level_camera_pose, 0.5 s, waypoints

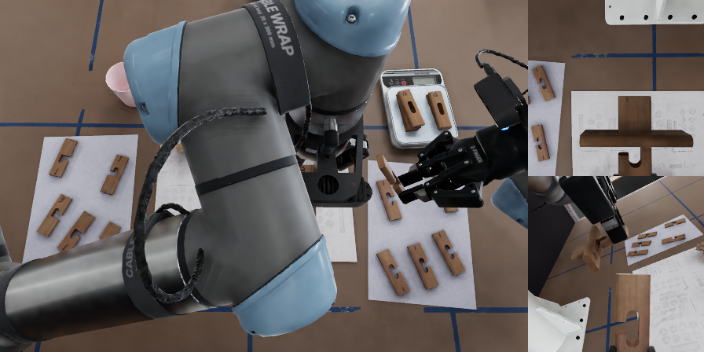R 216 556 184, -80 55 -22, 5 43 90, 28. L 61 509 193, 0 100 -3, -100 0 1, 28. Camera 809, 1 94 34, 100 -1 0
R554639296420555478505543590028 L515627298500600497400500501028

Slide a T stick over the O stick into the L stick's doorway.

R533634289406516471472505596000 L515627298500600497400500501000
